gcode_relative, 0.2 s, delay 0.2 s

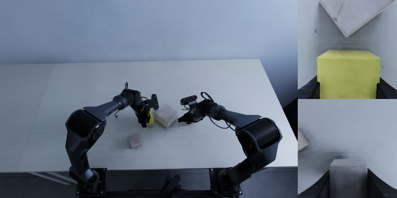R 292 -176 46, 23 5 -97, 27 -96 1, 39. L 296 57 67, 4 -25 -97, -98 -18 0, 53. Camera -121 29 911, 53 1 -85, 0 -100 -2

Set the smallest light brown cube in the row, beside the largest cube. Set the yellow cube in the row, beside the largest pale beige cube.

T1 G91 G1 X0.9 Y0.3 Z-6.4 A0.3 B0.0 C0.0 S24.6
T2 G91 G1 X-0.5 Y0.7 Z-10.7 A0.0 B0.2 C-0.8 S42.4
